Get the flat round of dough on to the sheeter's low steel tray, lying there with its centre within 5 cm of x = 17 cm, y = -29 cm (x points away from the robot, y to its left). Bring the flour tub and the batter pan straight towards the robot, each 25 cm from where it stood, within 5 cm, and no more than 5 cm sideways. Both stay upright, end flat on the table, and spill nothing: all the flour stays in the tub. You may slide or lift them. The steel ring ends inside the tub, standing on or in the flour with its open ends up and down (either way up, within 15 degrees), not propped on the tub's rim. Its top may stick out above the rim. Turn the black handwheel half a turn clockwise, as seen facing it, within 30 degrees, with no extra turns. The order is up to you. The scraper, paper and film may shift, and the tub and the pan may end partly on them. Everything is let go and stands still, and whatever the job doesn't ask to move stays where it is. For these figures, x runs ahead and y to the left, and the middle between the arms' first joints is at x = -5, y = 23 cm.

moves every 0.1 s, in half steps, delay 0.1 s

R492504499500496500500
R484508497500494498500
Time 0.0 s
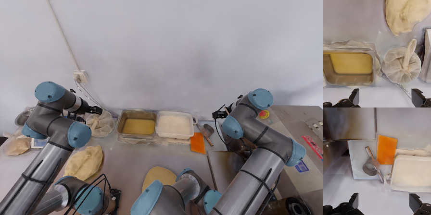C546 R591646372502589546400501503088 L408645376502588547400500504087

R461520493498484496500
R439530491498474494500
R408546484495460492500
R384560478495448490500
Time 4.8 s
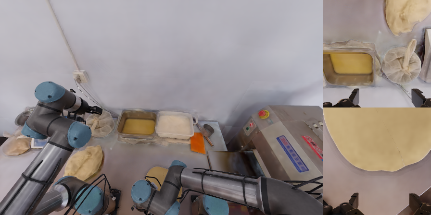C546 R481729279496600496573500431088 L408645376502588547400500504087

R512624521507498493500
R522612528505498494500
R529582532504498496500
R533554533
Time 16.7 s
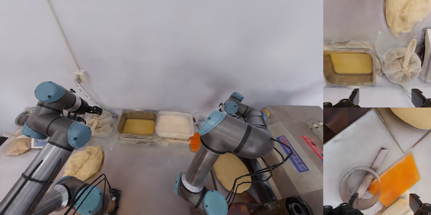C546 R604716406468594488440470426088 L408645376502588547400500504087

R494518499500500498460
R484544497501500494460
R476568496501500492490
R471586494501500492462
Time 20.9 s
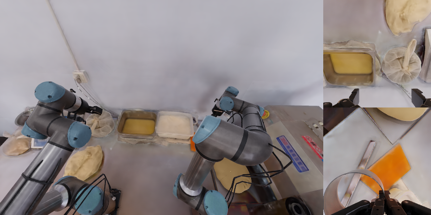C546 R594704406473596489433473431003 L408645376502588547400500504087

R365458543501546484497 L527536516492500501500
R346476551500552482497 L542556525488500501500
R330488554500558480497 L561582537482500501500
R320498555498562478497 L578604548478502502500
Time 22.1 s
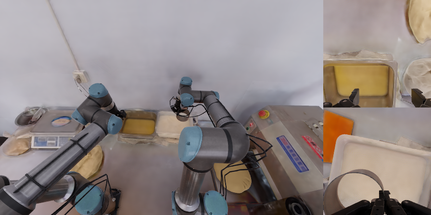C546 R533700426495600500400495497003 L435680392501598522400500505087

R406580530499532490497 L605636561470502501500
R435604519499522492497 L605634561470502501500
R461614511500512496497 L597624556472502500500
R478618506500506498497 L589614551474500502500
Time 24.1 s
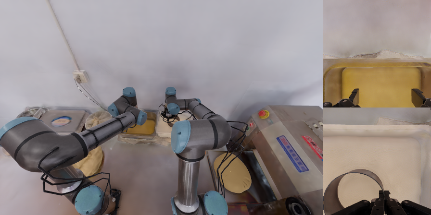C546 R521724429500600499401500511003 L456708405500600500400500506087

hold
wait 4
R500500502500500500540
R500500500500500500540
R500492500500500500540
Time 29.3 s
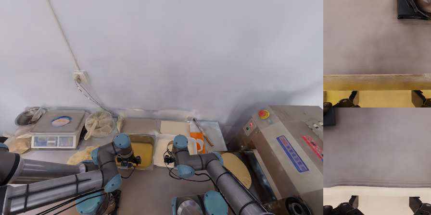C546 R529733338500600500401500512087 L455734339500600500400500506087

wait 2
R500490506 L500490506
R501480512 L499482512
R502448520 L496452518
R500416526 L492422525
R502378530 L484384527
R502350530 L476354528
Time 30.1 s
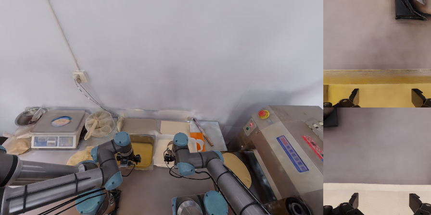C546 R529726340500600500401500511087 L454728341499600500400499506087

R512342525502504500500 L470332529
R520342520504508498500 L466320527
R539354513506516498500 L468328525
R557364507508522495500 L470340523
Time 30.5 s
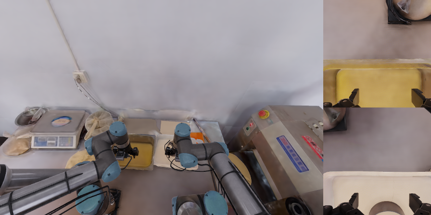C546 R531708342500600500401500513087 L451708344499600500400499506087

R584380499509532493500 L475372518
R608392493511540491500 L481400514
R637400485515552489500 L487434509
R663406478519562486500 L492460505
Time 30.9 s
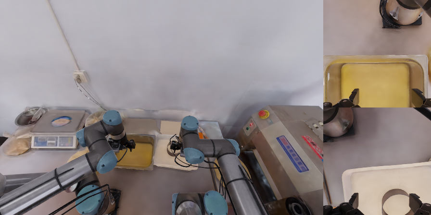C546 R541695342503600503404502527087 L448694346499600499400499506087

R682408473521570484500 L494478504
R694410470523574484500 L498488502
R696412468523576482500 L498492502
R694414466521574482500 L500494502
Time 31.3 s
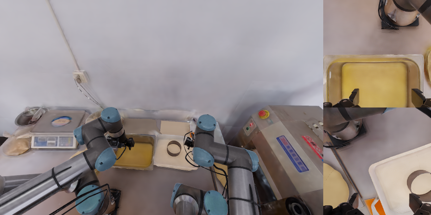C546 R563684339511599510416504553087 L447692346499600500400499506087

R683420461517570483500 L500496502
R673426455515566483500
R664432446506562481500
R659436439502558480500
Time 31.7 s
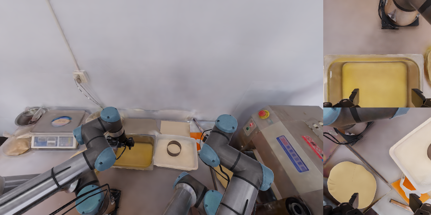C546 R585675335521597512435505576087 L447691346500600500400500506087

R654440425494556478500
R649444415488552477500
R642450402478550476500
R635456390472546474500
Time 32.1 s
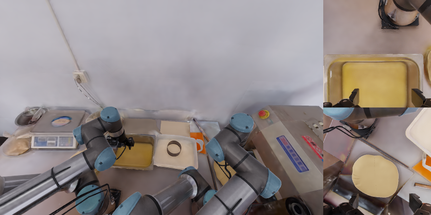C546 R603669326531595503454512588087 L447691347500600500400500506087

R624464379464542475500
R616468372458540475500
R609474360450536476500
R604478351442534475500
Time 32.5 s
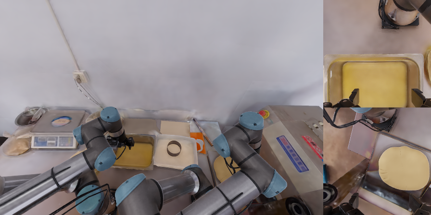C546 R618665311539590482472530591087 L447691347500600500400500506087

R599482343438534477500
R597484339434532477500
R586486352440528479500
R575486367446526480500
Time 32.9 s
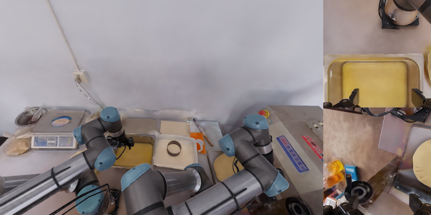C546 R630664293543578454488555583087 L447691347500600500400500506087

R558488397459520485500
R544490422469516489500
R528492450479510494500
R515496469488506495500
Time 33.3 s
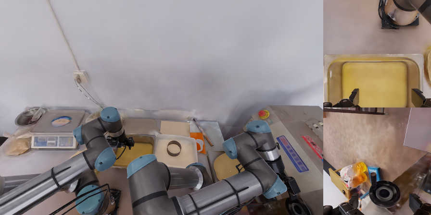C546 R636662281543566439498568573087 L447691347500600500400500506087

R509496483494502499500
R505498492
R504498496
R502498498
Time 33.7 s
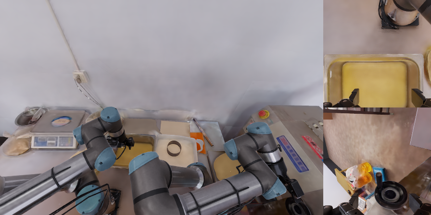C546 R637662279543565437499570571087 L447691347500600500400500506087

hold
hold
hold
R505504494500502498460
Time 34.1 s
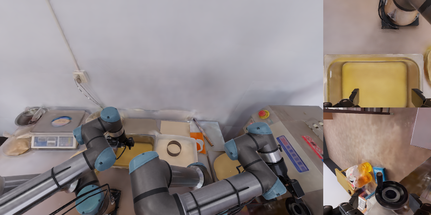C546 R637662279543564437499570571087 L447691347500600500400500506087

R511512489500500498460
R526530472500500500460
R539546459
R550560446500500500460
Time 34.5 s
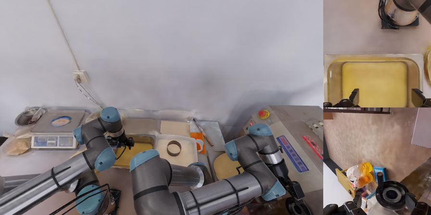C546 R639664277543564436499571571063 L447691347500600500400500506087

R557570437500500500469
R553572433500500500483
R545570434500500500485
R531564439500500500490
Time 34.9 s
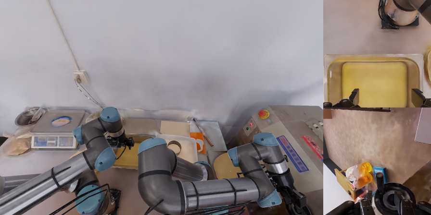C546 R646672269543564436499571571035 L447691347500600500400500506087

R519558444
R510564451
R506572455
R503578466
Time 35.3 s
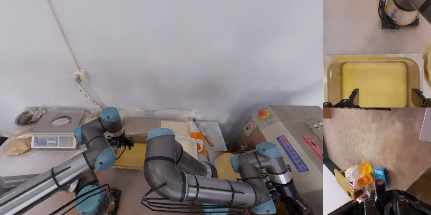C546 R648679263543564436500571571032 L447691347500600500400500506087

R502584474
R499578490510500501500
R498570504518500500500
R498560524538500501500
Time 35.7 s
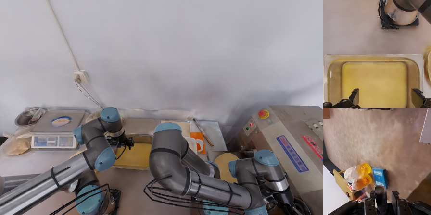C546 R648689260543565437500569572032 L447691347500600500400500506087

R499552538556500501500
R499540554574500500500
R500528566586500501500
R500512574594500500500
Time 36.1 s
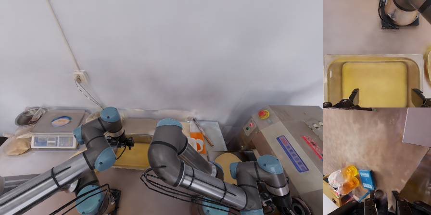C546 R648695264542579455499550586032 L447691347500600500400500506087

R499498580598500500500
R501482580602500497500
R501470578602500497500
R502456572602502496500
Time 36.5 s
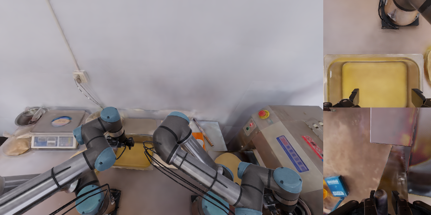C546 R648696273540591490498512599032 L447691347500600500400500506087

R503446566602502496500
R504442554594504496500
R505440542586504497500
R504448530568502496500
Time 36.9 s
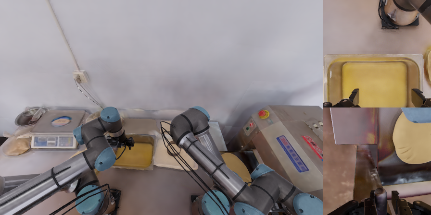C546 R648691280541587527499471596032 L447691347500600500400500506087

R504458520552502498500
R503470512534502497500
R503480508520502498500
R502488504510500499500
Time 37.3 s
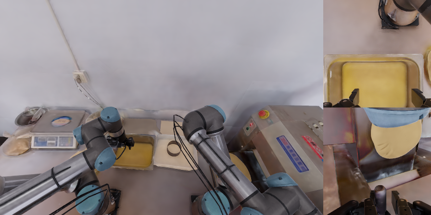C546 R648687282542580543499453588032 L447691347500600500400500506087

R502494502
R502496502
hold
hold
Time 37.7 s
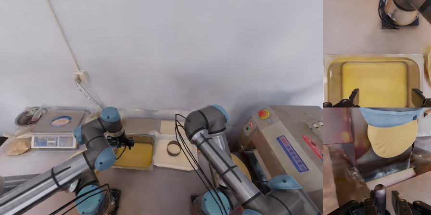C546 R648686282542579545499451587032 L447691347500600500400500506087

hold
hold
hold
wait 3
R496496494500500500540
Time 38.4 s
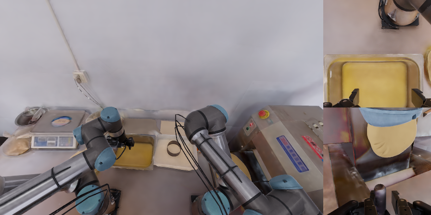C546 R648686283542579545499451587032 L447691347500600500400500506087

R491490487500500500540
R482470473500500500540
R471452460500502500540
R457426445500502500540
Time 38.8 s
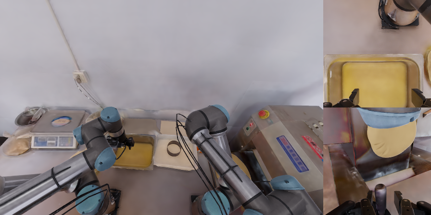C546 R647684282542579545499451587049 L447691347500600500400500506087

R447406436500500500531
R445400436500500500517
R445400438500500500515
R456418452500500500510
